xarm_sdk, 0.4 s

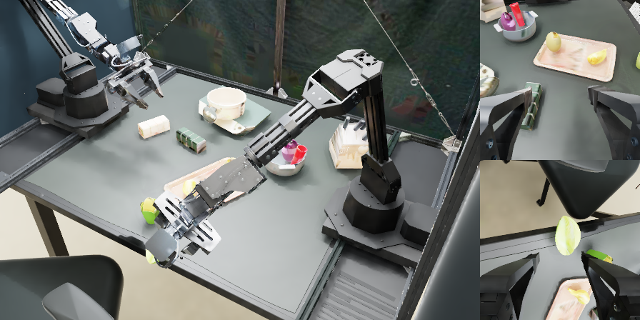R -327 -125 73, 1 49 -87, 0 87 49, 54. L -15 169 174, -5 -85 -53, -100 8 -3, 55. Camera -810 -574 803, 68 40 -62, 51 -86 0
right.set_servo_cartesian([-327.1, -125.3, 73.0, 150.9, 0.5, -180.0])
right.set_gripper_position(841)
left.set_servo_cartesian([-14.7, 169.1, 174.2, -176.7, -58.1, -97.6])
left.set_gripper_position(850)

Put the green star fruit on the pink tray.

right.set_servo_cartesian([-329.1, -118.3, 76.0, 150.3, -0.2, -180.6])
right.set_gripper_position(850)
left.set_servo_cartesian([-14.8, 169.0, 174.4, -176.5, -58.2, -97.8])
